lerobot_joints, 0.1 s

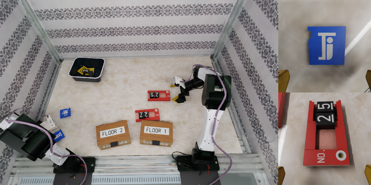R joints -7 127 89 -61 -50 -99, 396 -228 46, 1 77 -64, 100 -2 -1, 93. L joints 59 83 47 -60 15 112, 135 456 48, 15 -20 -97, -78 -62 0, 90. Camera -167 -41 893, 56 2 -83, -1 -100 -3
{"right_j1.pos": -7.3, "right_j2.pos": 126.7, "right_j3.pos": 89.2, "right_j4.pos": -60.5, "right_j5.pos": -50.1, "right_j6.pos": -99.4, "right_grip.pos": 99, "left_j1.pos": 58.7, "left_j2.pos": 83.2, "left_j3.pos": 47.4, "left_j4.pos": -59.8, "left_j5.pos": 14.6, "left_j6.pos": 112.1, "left_grip.pos": 96}

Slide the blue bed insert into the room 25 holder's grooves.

{"right_j1.pos": -7.3, "right_j2.pos": 126.7, "right_j3.pos": 89.3, "right_j4.pos": -60.7, "right_j5.pos": -50.1, "right_j6.pos": -99.4, "right_grip.pos": 100, "left_j1.pos": 58.7, "left_j2.pos": 83.2, "left_j3.pos": 47.4, "left_j4.pos": -59.8, "left_j5.pos": 14.6, "left_j6.pos": 112.1, "left_grip.pos": 97}
